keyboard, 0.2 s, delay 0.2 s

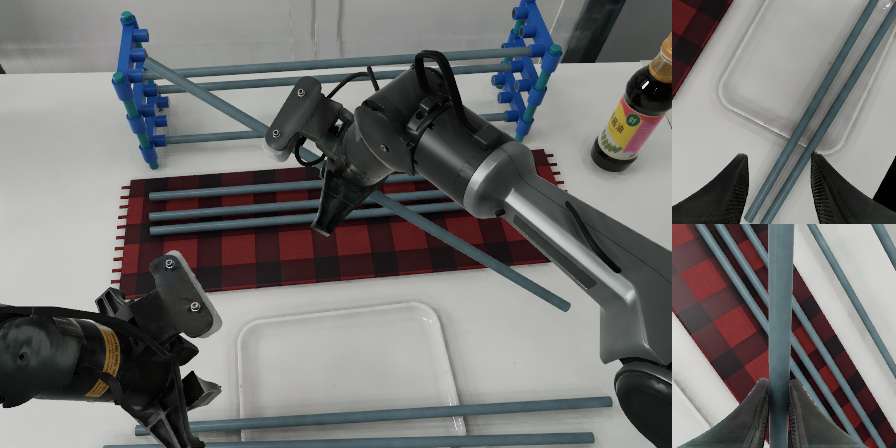R 13 522 401, -20 88 43, 47 -29 83, 12. L -127 546 180, 37 90 23, 55 -2 -83, 40. Camera 717, 1 84 54, 100 -1 0

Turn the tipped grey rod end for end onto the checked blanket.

R> a8 f49 w12 k2 q9 l6 x12 L> a15 f24 s4 k2 e10 j5 x18
